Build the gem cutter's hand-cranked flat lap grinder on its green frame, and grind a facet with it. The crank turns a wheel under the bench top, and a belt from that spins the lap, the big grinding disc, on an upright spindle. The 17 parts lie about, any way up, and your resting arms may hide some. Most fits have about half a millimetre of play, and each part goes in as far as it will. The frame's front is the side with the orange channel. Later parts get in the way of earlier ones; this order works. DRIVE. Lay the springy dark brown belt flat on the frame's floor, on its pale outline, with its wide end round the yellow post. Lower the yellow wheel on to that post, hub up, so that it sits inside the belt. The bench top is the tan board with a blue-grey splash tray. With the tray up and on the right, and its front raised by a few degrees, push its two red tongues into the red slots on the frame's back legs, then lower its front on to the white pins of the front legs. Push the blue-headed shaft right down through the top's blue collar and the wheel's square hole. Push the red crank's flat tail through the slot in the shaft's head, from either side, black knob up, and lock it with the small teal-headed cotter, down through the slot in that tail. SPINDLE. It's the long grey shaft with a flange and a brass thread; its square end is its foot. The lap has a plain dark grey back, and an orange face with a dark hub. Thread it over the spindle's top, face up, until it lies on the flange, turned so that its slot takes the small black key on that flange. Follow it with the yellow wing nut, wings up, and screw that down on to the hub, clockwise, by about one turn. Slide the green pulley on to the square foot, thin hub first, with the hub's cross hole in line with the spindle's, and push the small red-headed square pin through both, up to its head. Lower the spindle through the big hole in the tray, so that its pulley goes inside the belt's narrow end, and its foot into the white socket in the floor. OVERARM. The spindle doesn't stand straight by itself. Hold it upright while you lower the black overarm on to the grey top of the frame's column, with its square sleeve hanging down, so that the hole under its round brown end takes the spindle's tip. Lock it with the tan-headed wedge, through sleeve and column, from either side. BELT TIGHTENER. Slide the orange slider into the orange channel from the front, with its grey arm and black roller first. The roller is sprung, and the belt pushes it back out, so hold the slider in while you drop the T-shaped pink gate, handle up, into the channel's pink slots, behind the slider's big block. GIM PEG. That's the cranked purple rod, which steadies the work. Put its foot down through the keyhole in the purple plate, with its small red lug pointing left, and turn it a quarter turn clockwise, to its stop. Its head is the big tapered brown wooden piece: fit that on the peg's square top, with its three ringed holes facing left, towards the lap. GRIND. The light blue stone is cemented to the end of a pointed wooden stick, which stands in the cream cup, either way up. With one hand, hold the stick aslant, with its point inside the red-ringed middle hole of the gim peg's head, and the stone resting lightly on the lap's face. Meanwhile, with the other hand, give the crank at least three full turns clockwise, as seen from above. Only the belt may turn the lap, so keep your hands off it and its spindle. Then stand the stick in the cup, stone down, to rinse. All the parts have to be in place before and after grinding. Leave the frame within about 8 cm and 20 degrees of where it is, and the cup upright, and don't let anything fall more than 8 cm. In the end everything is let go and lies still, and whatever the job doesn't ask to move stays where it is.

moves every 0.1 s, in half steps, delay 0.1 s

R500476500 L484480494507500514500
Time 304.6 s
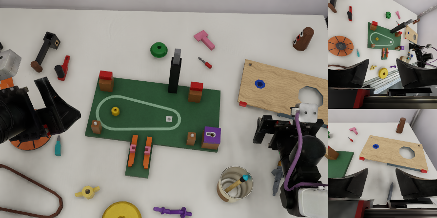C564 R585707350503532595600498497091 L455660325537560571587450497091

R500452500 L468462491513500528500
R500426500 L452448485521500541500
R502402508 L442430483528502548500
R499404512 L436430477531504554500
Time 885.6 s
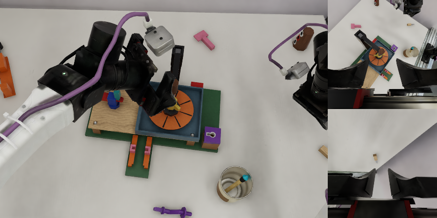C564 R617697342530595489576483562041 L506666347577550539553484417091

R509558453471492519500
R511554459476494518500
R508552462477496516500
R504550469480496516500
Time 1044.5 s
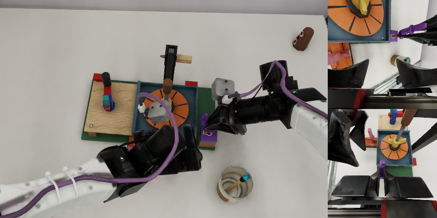C564 R533693339416555503503499600010 L521698317544569558586449494091

L526464505508500481500
L522468503507500483500
L519470503506498484500
L518472502504498486500
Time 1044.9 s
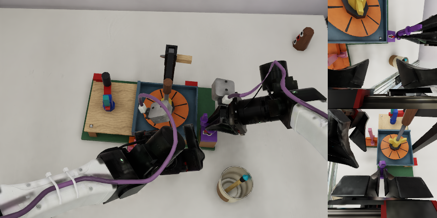C564 R533693338416555503503500600010 L522697318546567558584447494091

L515476503503500488500
L509482504503500492500
L505492503
hold
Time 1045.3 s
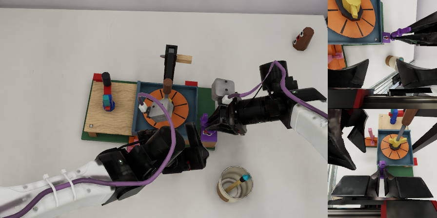C564 R533693338416555503503500600010 L524694318550563560581442493091

hold
L498504499
L498504499
L498504499
L498504499
L498504499
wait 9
R501506503504502501490
R502510501508504503490
R502516501512504503490
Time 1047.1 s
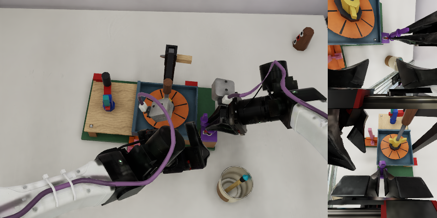C564 R533693339416555504503498600011 L524694318550562560581442492091

R504522498512506503490
R504514498509506504490
R502504501508506503490
R502498504505504503490
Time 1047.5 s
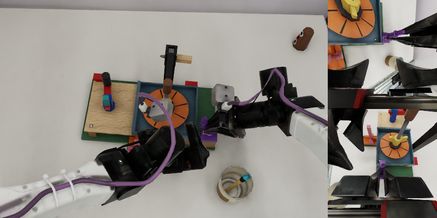C564 R533696339416554506504495600010 L524694318550563560581442493091

hold
R503502495
R503502495
R502502494
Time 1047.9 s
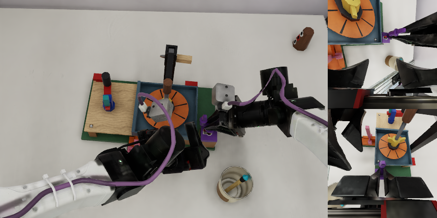C564 R533695339416553508505493600010 L524694318550563560581442493091

R502500494
hold
hold
hold
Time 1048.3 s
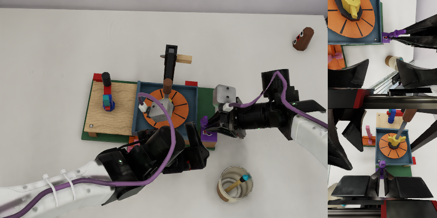C564 R533695339416553509506493600010 L524694318550563560581442493091

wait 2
R500506500
R500510500
R497514501498498499490
R494516498
R494514501
R496514499
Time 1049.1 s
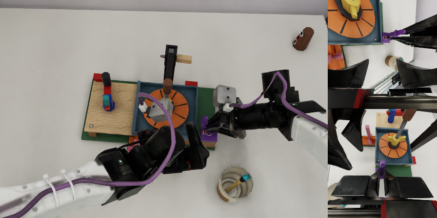C564 R533696339416553509506492600010 L524694318550563560581442493091

R496512499
R496514499
R496514499
R497514498
R497514498
R498512499
R498510499
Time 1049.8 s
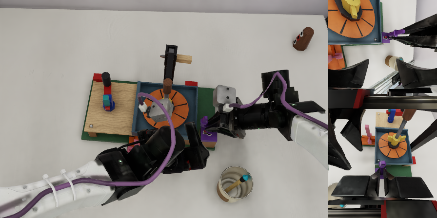C564 R533696339416553509506492600010 L524694318550563560581442493091

R498508499
R498508499
R498500499
R497494498501498503490
R497494498
R497494498
R497494498
R497494498
R497494498
R497494498
R497494498
R497496498
R497496498
R498496499
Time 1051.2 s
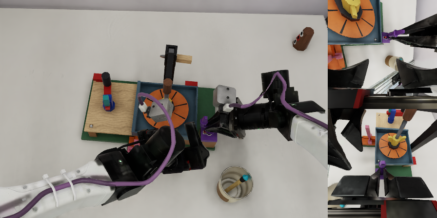C564 R533696339415552509506493600010 L524694318550563560581442493091

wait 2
R500504500
R502510501498500499490
R502512501
R502512501
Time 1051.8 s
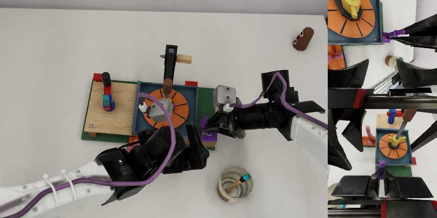C564 R533696339415552508506493600010 L524694318550563560581442493091

R502510501
R502508501
R502510501
R502510501
R502508501
R502508501
R502508501
R503502502
R506494502503502499490
R506494502
R506494502
R503494502
R503494502
R503494502
R504494501
R503494502
R502494501
R502494501
R502494501
R502496501
R500496500
R500496500
R502496501
R502496501
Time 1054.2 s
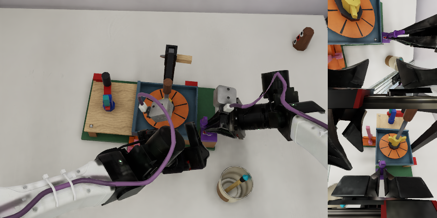C564 R533696339415551509506493600010 L524694318550563560581442493091

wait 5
R502502501
R503502502
hold
hold
hold
hold
R502504501
R502508501
R502512501497500498490
R502516501
R502516501
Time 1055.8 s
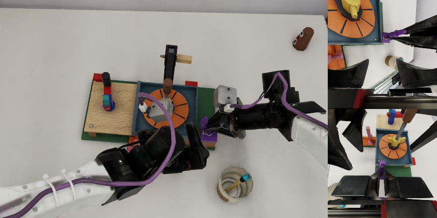C564 R533695339415552509505491599010 L524694318550563560581442493091

R502514501
R502514501
R500514500
R500514500
R500514500
R500514500
R500510500
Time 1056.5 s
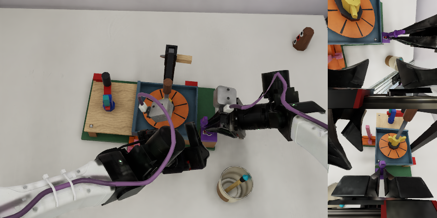C564 R533696339415552509505492600010 L524694318550563560581442493091

R500508500
R500508500
R502500501
R503494499500502500490
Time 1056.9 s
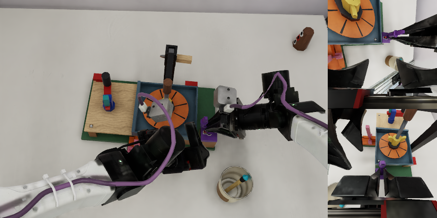C564 R533696339415552509506492600010 L524694318550563560581442493091

R503494499
R503494499
R503494499
R503494499
R503494499
R503494499
R503494499
R501494498
R501494498
R500494500
R501496498
R501496498
R500496500
R500496500
R498496499
R499496497
R498496499
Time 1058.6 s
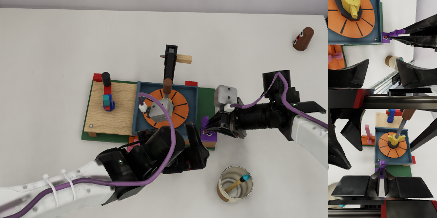C564 R534696339415552510506492599010 L524694318550563560581442493091

R498498499
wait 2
R497500498
R495498497496498499490
R497498498
R497498498
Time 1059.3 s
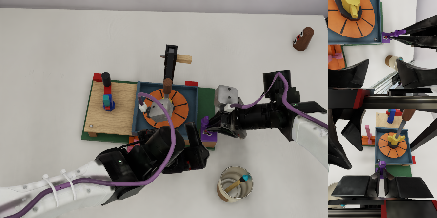C564 R534696339415552509506493600010 L524694318550563560581442493091

R496496502
R495494504
R495496504
R497496505
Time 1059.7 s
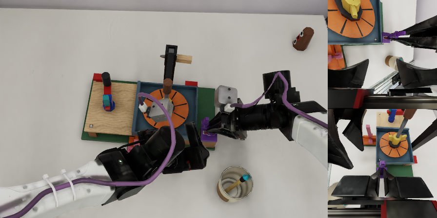C564 R534696338416553508506494600010 L524694318550563560581442493091

R498498506
R499500504
R501502503
R499504502
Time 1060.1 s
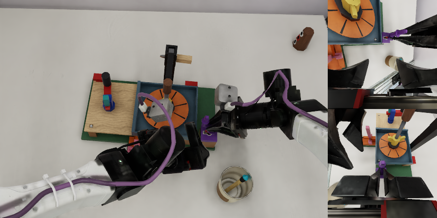C564 R534695339415553509506494600010 L524694318550563560581442493091

R499504502
R499504502
hold
hold
hold
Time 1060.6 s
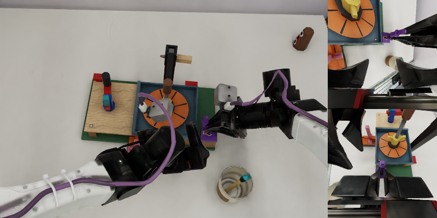C564 R534695339416553508506494600010 L524694318550563560581442493091

hold
R497500501
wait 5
R496500499
R496502499
R497502498
R498502496
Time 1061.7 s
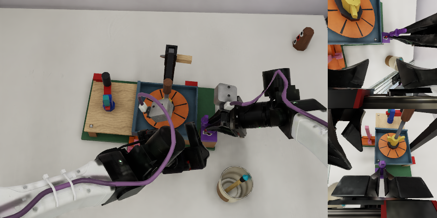C564 R533695339415553509506493600010 L524694318550563560581442493091

R499504494
R499504494
R499504494
R499504494
R501504496
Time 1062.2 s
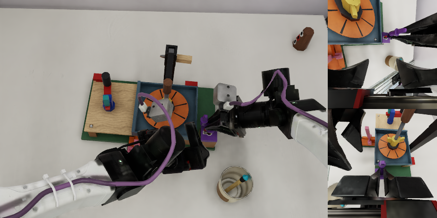C564 R533695339415552509506493600010 L524694318550563560581442493091

R501504496
R502504497
R502504497
R502504497
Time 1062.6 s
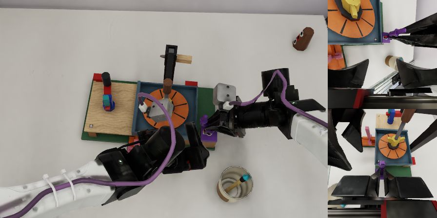C564 R533695339415552509506493600010 L524694318550563560581442493091

hold
hold
hold
hold
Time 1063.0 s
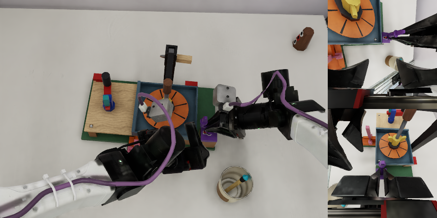C564 R533696339415553508506494600010 L524694318550563560581442493091

hold
R501504503
R502510504501498498490
R502512504
R502510504
R503510502
R502510501
R502510501
R502510501
R502510501
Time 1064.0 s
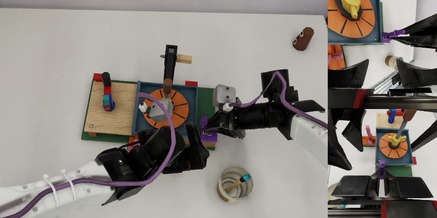C564 R533696339415553508506493600010 L524694318550563560581442493091

R502508501
R502506501
R502506501
R499500502
R497494501502498501490
R497494501
R499494502
R499494502
R499494502
R499494502
R499494502
R499494502
R499494502
R497494501
R497494501
R497494501
R497494501
R497494501
R497494501
R497496501
R497496501
R497496501
R497496501
R497496501
R497496501
R497496501
R497496501
R499496502
R499496502
R499496502
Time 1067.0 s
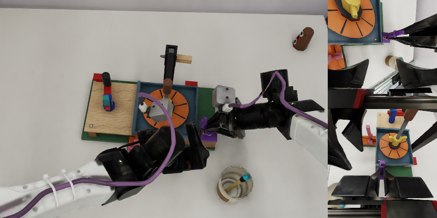C564 R533696339415553508505493600010 L524694318550563560581442493091

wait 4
R502500501498502503490
hold
hold
hold
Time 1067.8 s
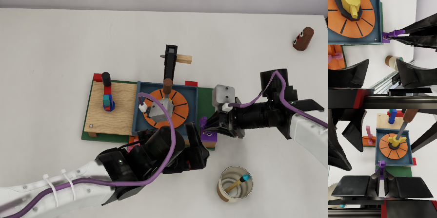C564 R532696339415552508505493600010 L524694318550563560581442493091

hold
R500504500
R502508501497498501490
R501514498
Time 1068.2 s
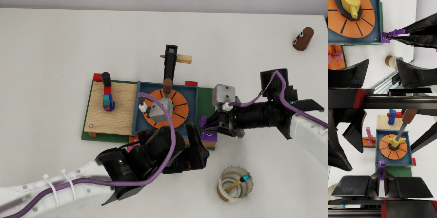C564 R532695339415551508505493600010 L524694318550563560581442493091

R501518498
R503512499
R504512501
R506512499
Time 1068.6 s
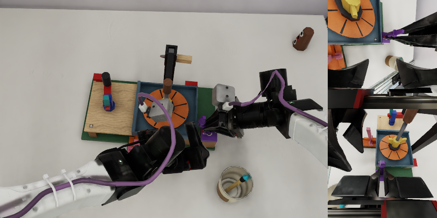C564 R532696339414551507504494600010 L524694318550563560581442493091

R506512499
R506512499
R506512499
R506512499
R506512499
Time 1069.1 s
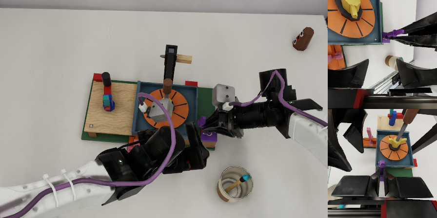C564 R531696339414550506504494600010 L524694318550563560581442493091

R506512499
R506512499
R506512499
R506506499
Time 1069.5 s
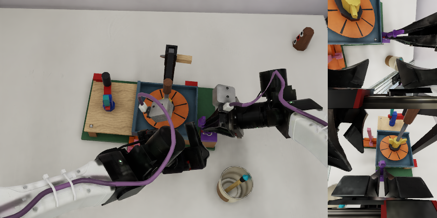C564 R531696339413550506503494600010 L524694318550563560581442493091

R506498499
R506494499
R504488501496502495490
R504488501495504497490
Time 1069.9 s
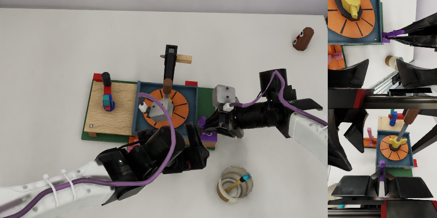C564 R532696339414550506503494600010 L524694318550563560581442493091

R504488501
R502488501
R502488501
R502488501
R502488501
R502488501
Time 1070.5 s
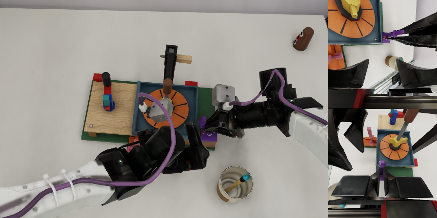C564 R532696339414551505503495600010 L524694318550563560581442493091

R502488501
R501488503
R501488503
R498488503
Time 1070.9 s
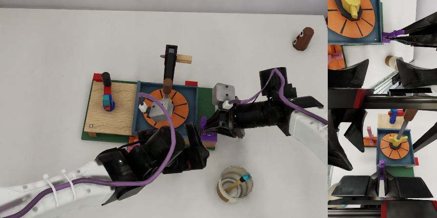C564 R532696338415552505504497600010 L524694318550563560581442493091

R499490502
R499490502
R499492502506498502490
R499494502
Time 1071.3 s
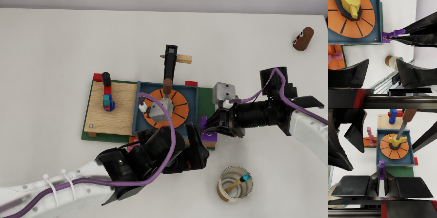C564 R532695338415552506505497600010 L524694318550563560581442493091

hold
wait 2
R500496500
R500492500500500500490
R500492500
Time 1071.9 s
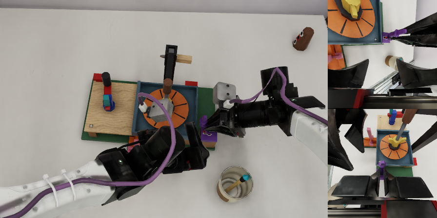C564 R532695339415552506505496600010 L524694318550563560581442493091

R498492499
R499496497
R501500496
R501500496
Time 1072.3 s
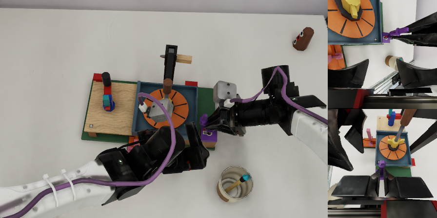C564 R532694339415552507505495600010 L524694318550563560581442493091

R501500496
R501500496
hold
hold
hold
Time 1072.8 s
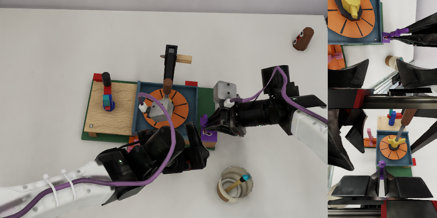C564 R532694339415552506505496600010 L524694318550563560581442493091

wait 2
L499490502510510507500
L497480501522520514500
L496476502532528521500
L496470502538534526500
